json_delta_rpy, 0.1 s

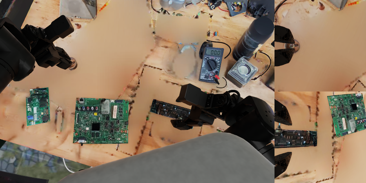R 343 -117 23, 17 49 -85, 95 -31 0, 65. L 529 239 37, 15 -31 -94, -90 -44 0, 10. Camera 149 16 964, 27 -1 -96, -3 -100 0

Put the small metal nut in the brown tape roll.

{"right": {"position": {"x": 0.3, "y": -0.2, "z": -2.3}, "grip": 0.67}, "left": {"grip": 0.00}}
